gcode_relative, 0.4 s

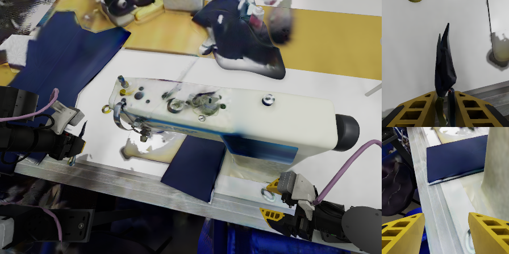R 63 -158 107, 28 73 -62, 86 -48 -18, 51. L 218 356 73, 24 -19 -95, -39 -92 9, 19. Camera 56 4 563, 39 4 -92, 0 -100 -4

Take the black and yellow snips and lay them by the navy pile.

T1 G91 G1 X-4.7 Y-29.2 Z-21.5 A-5.9 B3.1 C-4.4 S51.6
T2 G91 G1 X33.1 Y24.1 Z-44.1 A4.8 B11.8 C6.7 S8.2
